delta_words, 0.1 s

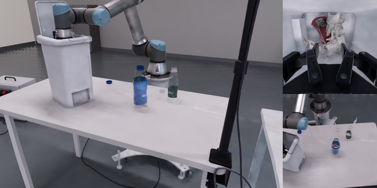R -382 316 1057, -3 100 0, -71 -2 70, 49. Camera 484, 0 40 92, 100 0 0

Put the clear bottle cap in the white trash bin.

R left 2 up 43 near 11 open 1
